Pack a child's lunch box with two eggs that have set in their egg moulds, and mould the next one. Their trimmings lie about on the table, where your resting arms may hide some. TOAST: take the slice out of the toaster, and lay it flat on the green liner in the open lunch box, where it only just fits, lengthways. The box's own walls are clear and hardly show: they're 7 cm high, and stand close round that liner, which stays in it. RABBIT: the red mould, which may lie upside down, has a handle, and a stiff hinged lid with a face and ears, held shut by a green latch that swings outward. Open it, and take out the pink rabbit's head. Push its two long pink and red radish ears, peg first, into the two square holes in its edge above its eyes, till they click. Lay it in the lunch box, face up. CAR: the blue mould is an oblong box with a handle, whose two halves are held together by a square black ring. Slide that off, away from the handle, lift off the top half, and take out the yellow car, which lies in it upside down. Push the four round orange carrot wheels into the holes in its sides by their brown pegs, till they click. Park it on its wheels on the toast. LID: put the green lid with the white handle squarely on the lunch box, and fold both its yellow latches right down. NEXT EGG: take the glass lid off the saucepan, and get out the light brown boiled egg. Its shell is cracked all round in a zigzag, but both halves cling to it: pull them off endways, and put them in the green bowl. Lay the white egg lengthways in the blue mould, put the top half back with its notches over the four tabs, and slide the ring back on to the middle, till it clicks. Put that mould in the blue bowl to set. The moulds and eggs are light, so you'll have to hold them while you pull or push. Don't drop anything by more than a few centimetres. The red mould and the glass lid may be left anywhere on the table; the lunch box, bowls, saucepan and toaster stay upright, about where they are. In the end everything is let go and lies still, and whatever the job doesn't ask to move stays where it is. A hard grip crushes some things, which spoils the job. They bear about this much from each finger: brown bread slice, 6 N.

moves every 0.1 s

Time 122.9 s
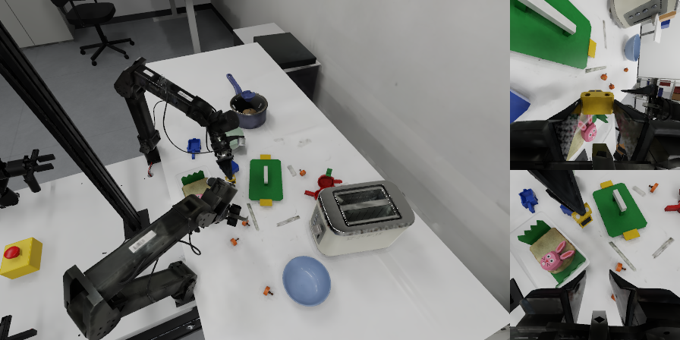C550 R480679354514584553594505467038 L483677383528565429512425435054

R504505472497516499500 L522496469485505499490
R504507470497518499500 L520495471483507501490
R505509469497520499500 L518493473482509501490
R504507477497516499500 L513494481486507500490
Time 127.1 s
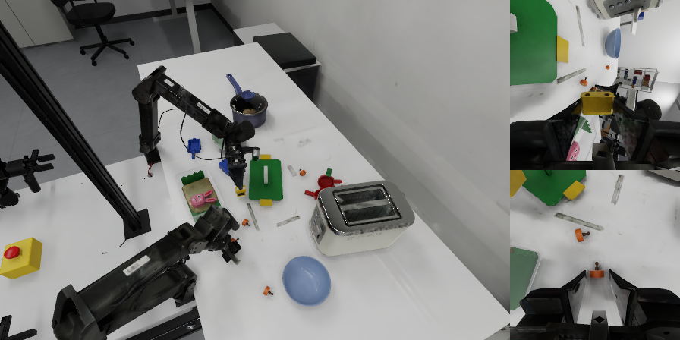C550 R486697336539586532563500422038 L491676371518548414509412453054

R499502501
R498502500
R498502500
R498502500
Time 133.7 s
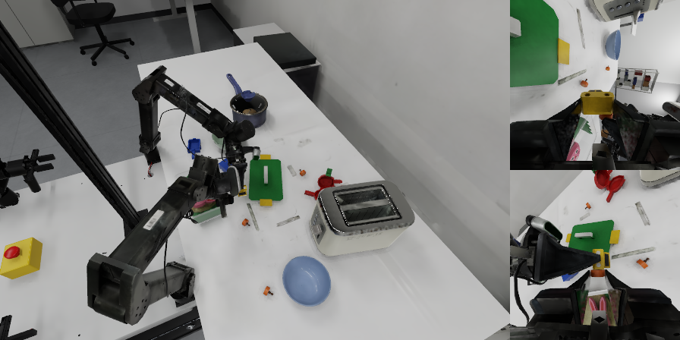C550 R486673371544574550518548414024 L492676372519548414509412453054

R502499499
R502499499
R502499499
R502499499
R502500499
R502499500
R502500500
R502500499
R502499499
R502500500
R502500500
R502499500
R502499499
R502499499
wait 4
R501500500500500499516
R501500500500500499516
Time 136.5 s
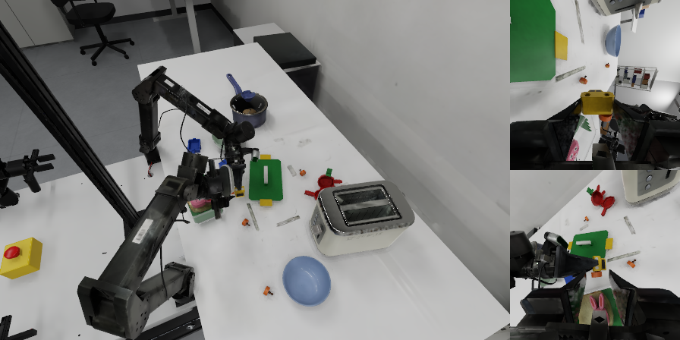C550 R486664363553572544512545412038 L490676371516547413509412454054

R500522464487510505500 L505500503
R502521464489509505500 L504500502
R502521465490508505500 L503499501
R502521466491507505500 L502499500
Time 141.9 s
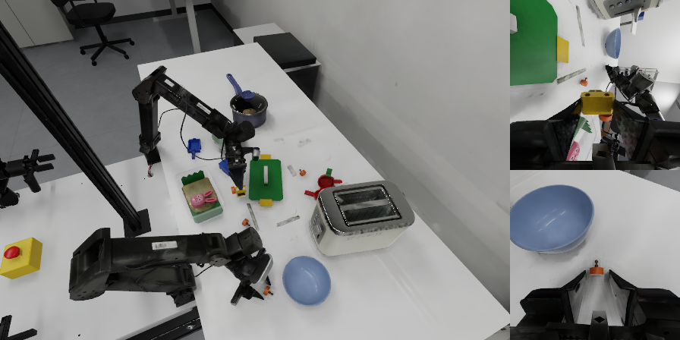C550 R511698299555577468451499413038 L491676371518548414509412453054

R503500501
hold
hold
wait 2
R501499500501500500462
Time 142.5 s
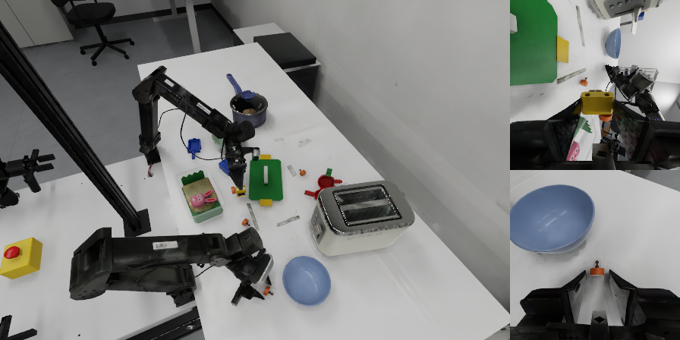C550 R511698299555577469451500413031 L491676371518548414509412453054

R501500500501500500462
R501500500501500500475
R500499501500500500477
R500485500500500500477 L505498486495501500490
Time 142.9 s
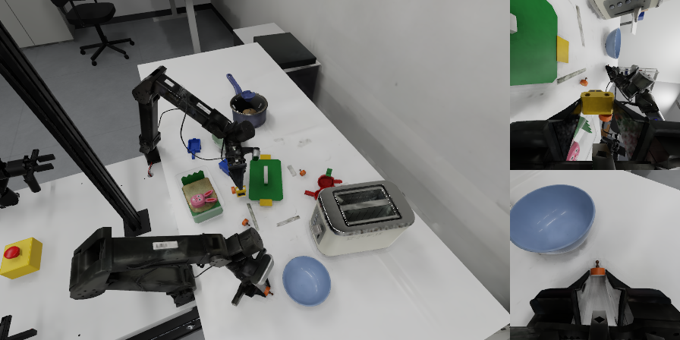C550 R512698299555578469451500413023 L492676371518547414509412454054

R500470500500500500477 L510496472489503500490
R499473499 L509495472489504500490
R493479502499495502490 L508492470490505500490
R489480507499491503490 L511491468491504500490
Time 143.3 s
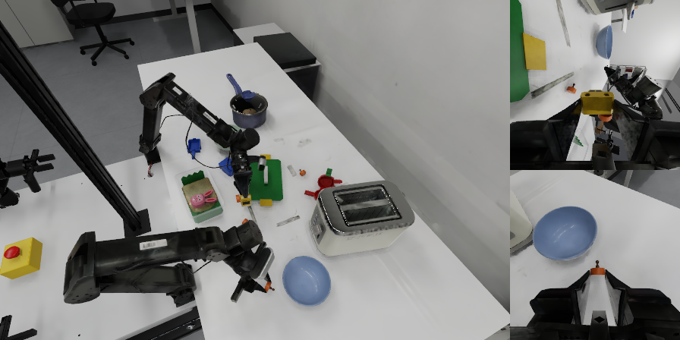C550 R511687300557577471454501411023 L496675360515537408507407464054

R490478509500489503490 L511493467491504500490
R486480514500487503490 L510493466491504501490
R482480520500485503490 L511492465491503501490
R482482520499486503490 L510493468492503500490
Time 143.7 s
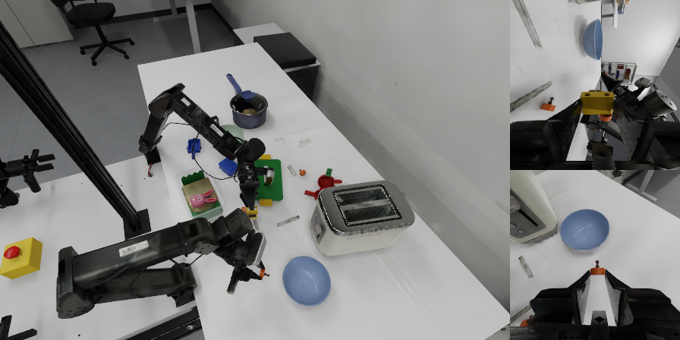C550 R507678307560578482470501405023 L501673347512527404506404474054

R481485520499486504490 L510494467492503500490
R479487520499486503490 L512494466492503501490
R481488519500488503490 L510495468493503501490
R484494515500488502490 L510495467493504501490
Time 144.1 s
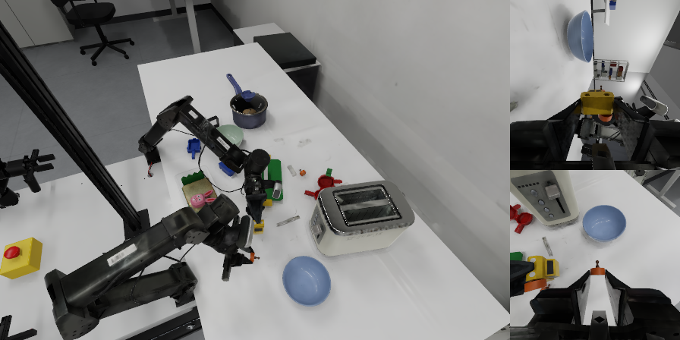C550 R500673315560580494489500401023 L506671335509518402505402482054

R487499512500488502490 L510495469492504501490
R489502510500489502490 L508496472493503501490
R492504507499491502490 L504498480495502501490
R498504503499495501490 L504497484495502500490
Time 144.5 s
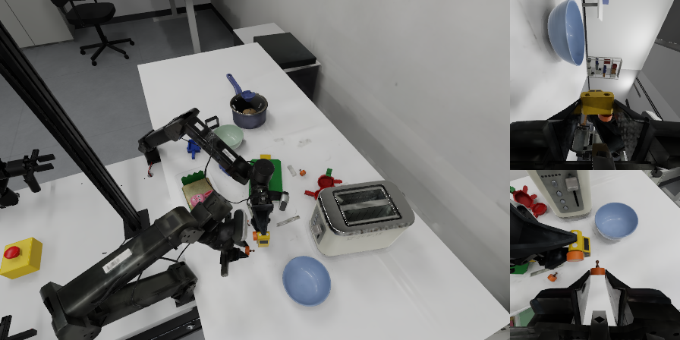C550 R497673319559581501501500400023 L509669325506510401505401490054

R502503500 L505498486495502500490
R504502500 L504500487495503501490
R504502501 L502500489496503501490
R503502501 L501500490496502501490
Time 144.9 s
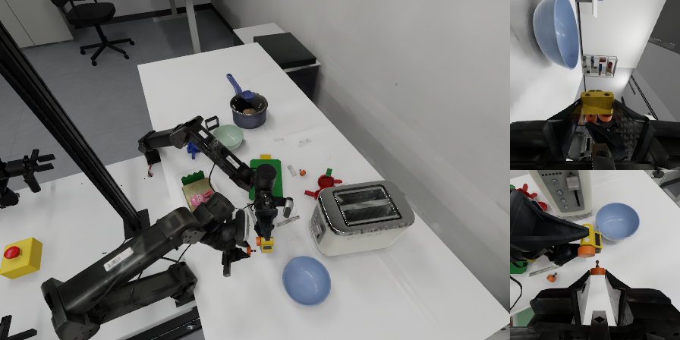C550 R499673319559581501502500400023 L511669321503504400505400496054

R503502500 L501500491497502500490
R503502500 L501501491497502500490
R503501500 L501501492497502501490
R503502501 L501501493497501501490
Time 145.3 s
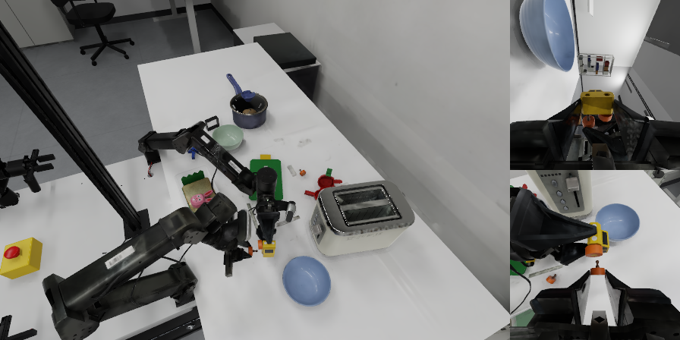C550 R500673319559581501502500400023 L512668318502500400505400500054

R502501501 L500502495
R501501501 L499502497
L499502499
L499502499
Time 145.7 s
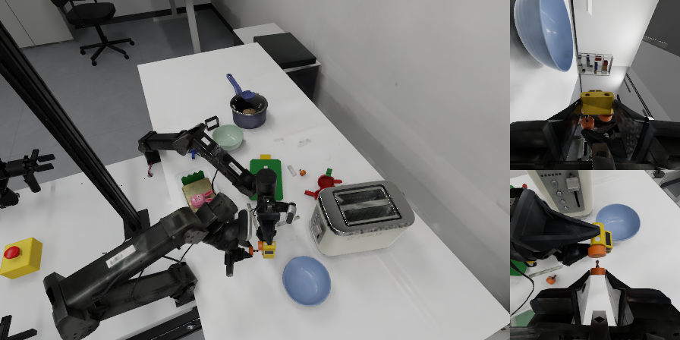C550 R500674319559581501502500400023 L512668318502499400505400501054

L500503499
L499503499
L500503499
L500502499
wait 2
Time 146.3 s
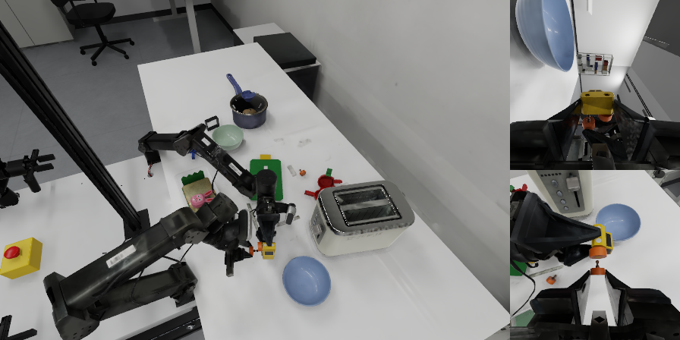C550 R500674319559581501502500400023 L512668317501499400506400501054

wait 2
R502501499500500504490
R505501499500501508490
R506499500500500506490
R506499501
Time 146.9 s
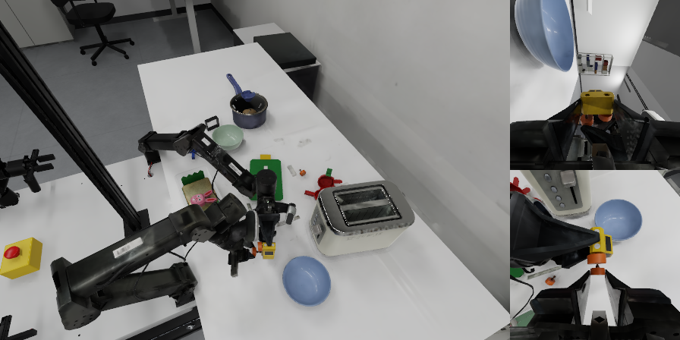C550 R502675319553585501501500400023 L512668317502499400506400501054

R507499501
R509498501
R509497501
R510497501 L497499500
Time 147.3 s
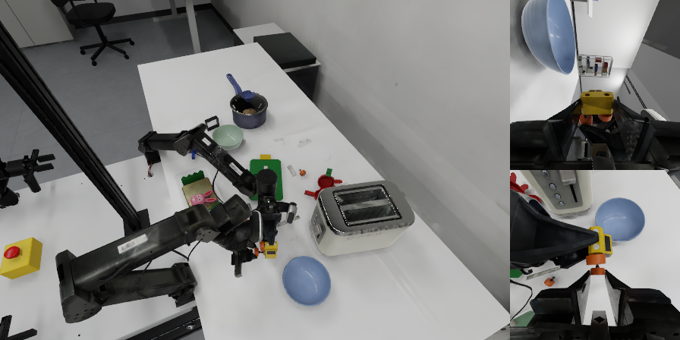C550 R503675319551586501502500400023 L514669318504499400506400501054

R511496500 L496499500
R512495500 L495499499
R510494500500501497490 L493499498500503500490
R508494500500502496490 L493499498500504500490
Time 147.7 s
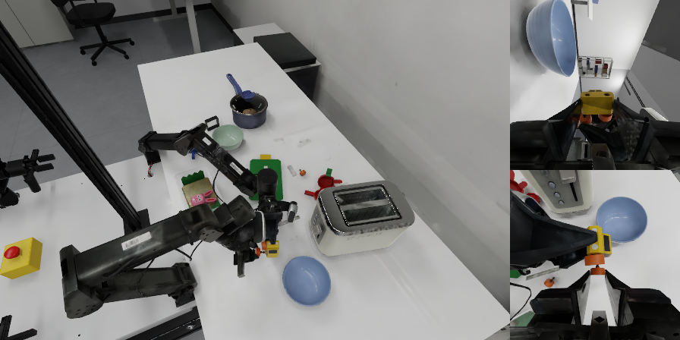C550 R504676319549587502503500400023 L515669319505499400506400501054

R507494499500502496490 L492499497500504499490
R507494499500502496490 L492499497500504499490
R507494499500502496490 L493499498500504500490
R508494499500502496490 L493499498500503500490
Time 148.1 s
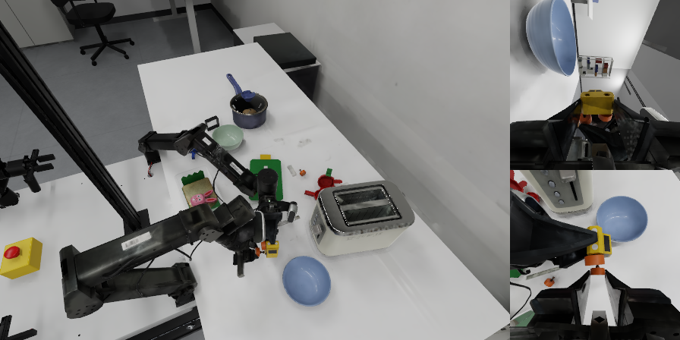C550 R504676319549587502503500400023 L515669319505499400506400501054

R508493499500502495490 L494499498
R508493499500502495490 L494499498
R509493499500502495490 L495498498
R509494499500502495490 L495499498
R509494499500502495490 L495499498
R504493499500502495490 L495499498
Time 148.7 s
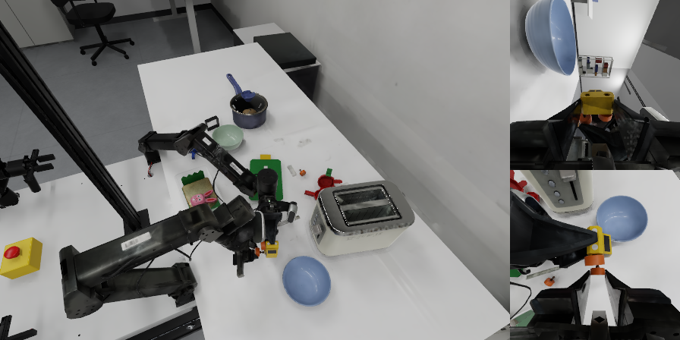C550 R504676319549587502503500400023 L514669318504499400506400501054

R499493499500502495490 L495499498
R496494499500502496490 L496499498
R495494499500502496490
R498495500500501497490 L503501500
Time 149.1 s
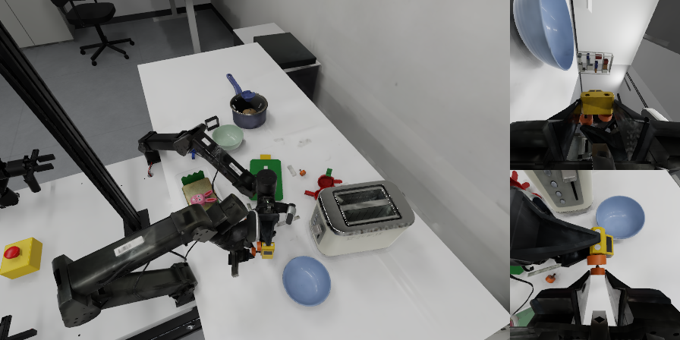C550 R501675319551586502503500400023 L511669317500499400505400501054

R498497499 L505501502
R496497499 L507500503
R493498499 L508499503500496500490
R493500500 L512499504500495499490
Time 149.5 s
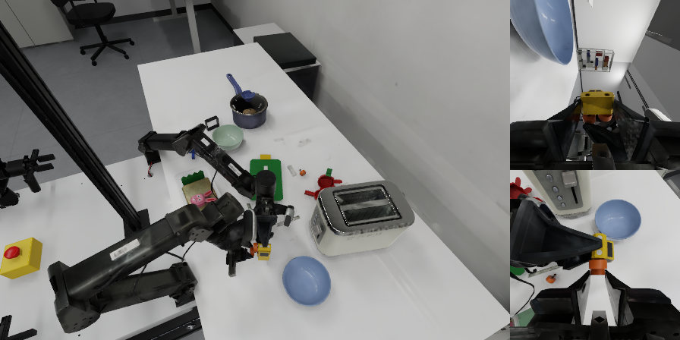C550 R500673319554584501501500400023 L509668316496499400506400501054

R497502500 L512501503500495500490
R501503500 L511501503500495500490
R501503501 L507502503500497500490
R499502501 L503503502
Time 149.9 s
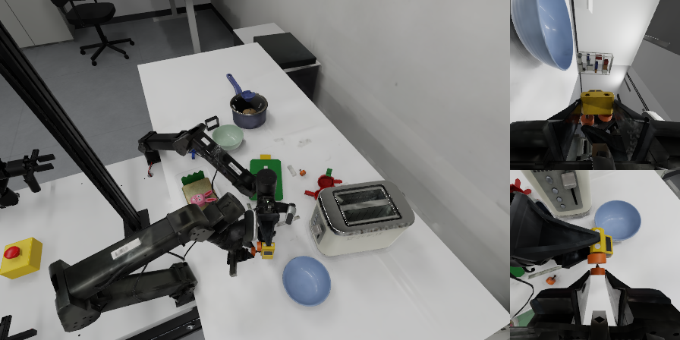C550 R501674319554584501501500400023 L512668317500499400506400501054

R497502501 L501503501
R497501500 L501502500
R497502500
R497502500
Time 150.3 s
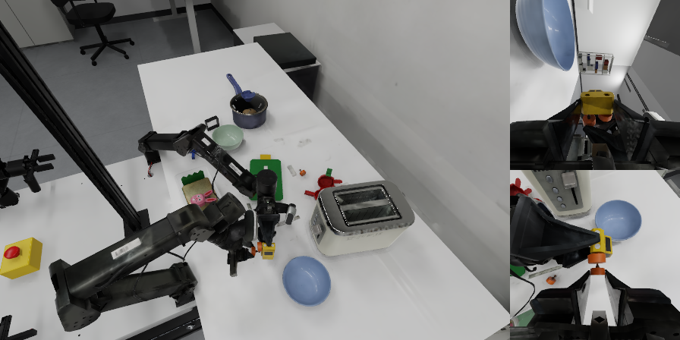C550 R501674319554584501501500400023 L512669317501499400506400501054

R497501500
R497501500
hold
hold
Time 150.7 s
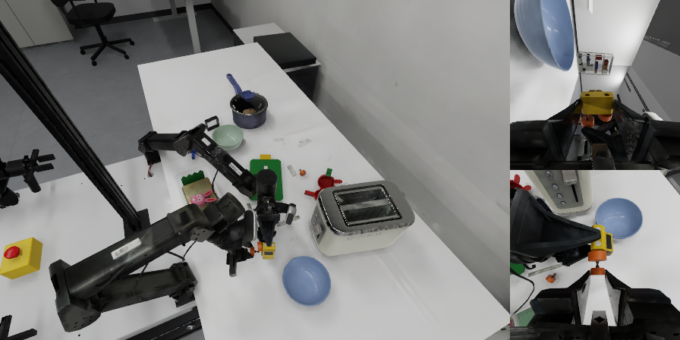C550 R501674319553585501502500400023 L512668317501499400506400501054

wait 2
R503499501500502497490
R505499501500503495490
R508499500500503495490
R510500498499502497490
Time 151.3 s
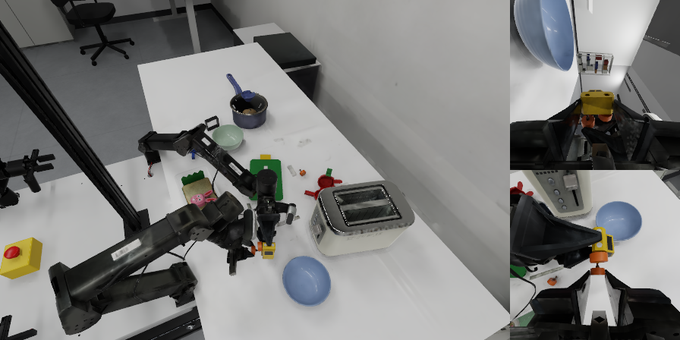C550 R502674319556583501500501400023 L512668317501499400506400501054

R511500498
R511501499
R508500500
R509499500 L496499499
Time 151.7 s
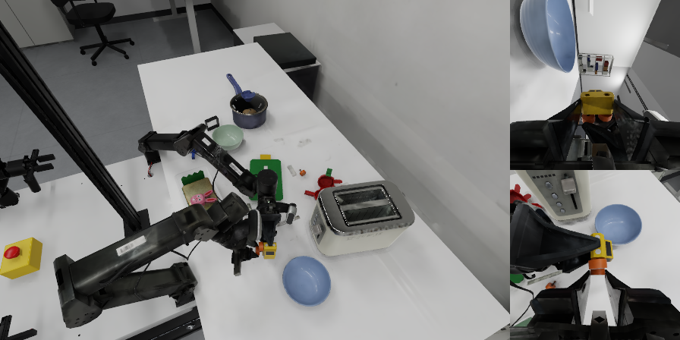C550 R505674319556583500500500400023 L513669318502500400507400501054

R509499499 L497499499
R510499499 L498499499
R505499499 L498499500
R502499500
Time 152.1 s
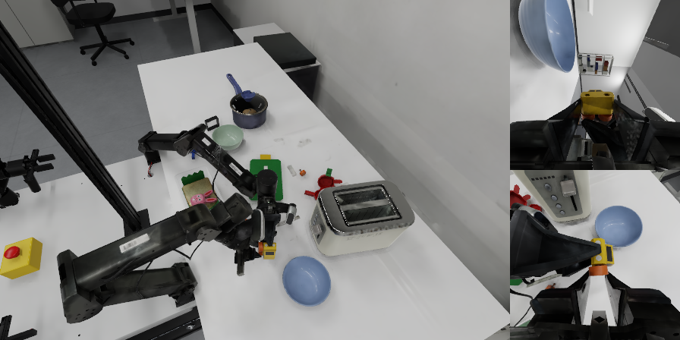C550 R506674319555583500500500400023 L513669317502499400506400501054

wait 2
R502499499
R502499499
R502499499
R502499499
R502499499
R502499499
R501499499
